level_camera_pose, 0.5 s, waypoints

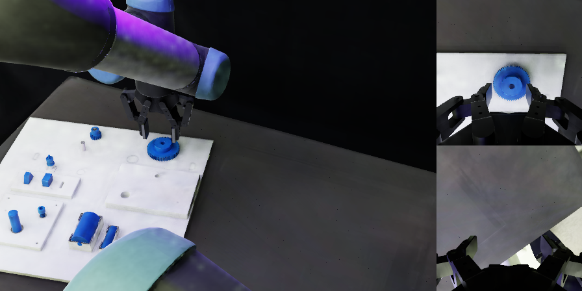R 316 601 571, -1 100 -1, 47 0 -88, 85. L -111 858 1029, 0 100 0, 98 0 -19, 48. Camera 911, 0 66 76, 100 0 0
R579650393499600499547500412085 L472714507500600500598500481048

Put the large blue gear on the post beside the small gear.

L473719507500600500598500481048
